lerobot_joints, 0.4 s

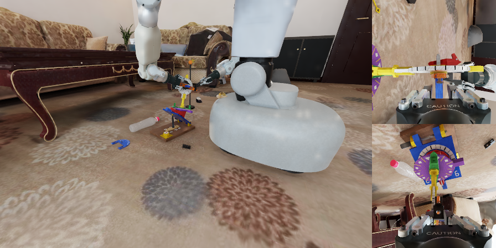R joints -49 24 -30 98 -131 -17 23, 371 -118 281, 44 82 -36, -85 51 14, 19. L joints -19 -65 105 -65 -130 41 49, 392 -43 290, -33 -87 -38, -6 -38 92, 29. Camera -126 840 474, 47 -78 -41, -86 -52 0
{"right_j1.pos": -49.3, "right_j2.pos": 24.4, "right_j3.pos": -29.6, "right_j4.pos": 98.1, "right_j5.pos": -130.8, "right_j6.pos": -16.5, "right_j7.pos": 22.5, "right_grip.pos": 19, "left_j1.pos": -19.0, "left_j2.pos": -64.9, "left_j3.pos": 104.7, "left_j4.pos": -65.1, "left_j5.pos": -129.7, "left_j6.pos": 41.2, "left_j7.pos": 49.2, "left_grip.pos": 29}

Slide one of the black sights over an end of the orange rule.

{"right_j1.pos": -49.3, "right_j2.pos": 24.4, "right_j3.pos": -29.6, "right_j4.pos": 98.1, "right_j5.pos": -130.8, "right_j6.pos": -16.6, "right_j7.pos": 22.5, "right_grip.pos": 0, "left_j1.pos": -21.3, "left_j2.pos": -63.4, "left_j3.pos": 107.2, "left_j4.pos": -65.0, "left_j5.pos": -128.2, "left_j6.pos": 41.5, "left_j7.pos": 52.7, "left_grip.pos": 29}
